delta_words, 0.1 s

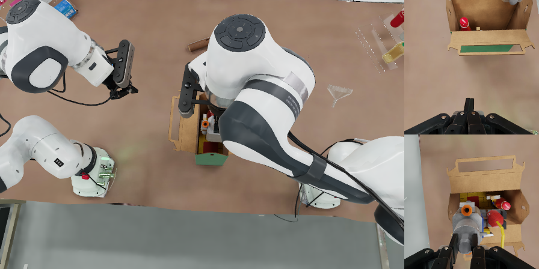R 54 631 219, 0 100 -1, 10 1 100, 23. L -216 701 340, 34 94 -2, -5 0 -100, 0. Camera 1114, 1 96 26, 100 -1 0

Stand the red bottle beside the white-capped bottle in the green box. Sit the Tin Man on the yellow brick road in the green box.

R left 1 down 30 away 1 tipaway 1 ccw 1 close 23 L right 0 open 1
